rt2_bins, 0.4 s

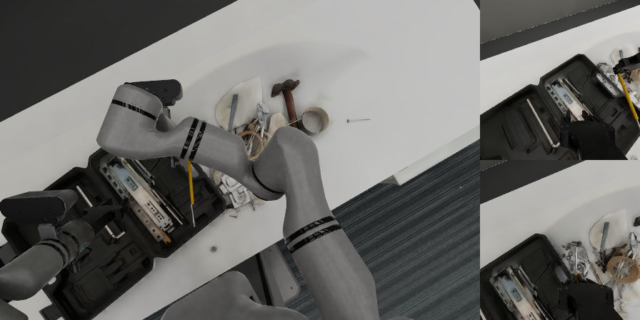R 382 -112 100, 1 0 -100, -39 -92 0, 9. L 336 106 134, 27 -14 -95, -45 -89 0, 38. Camera 246 -192 706, 6 -5 -100, -49 -87 1

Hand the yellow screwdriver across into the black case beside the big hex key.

0 125 159 129 129 128 77 255 117 85 126 121 117 93 103
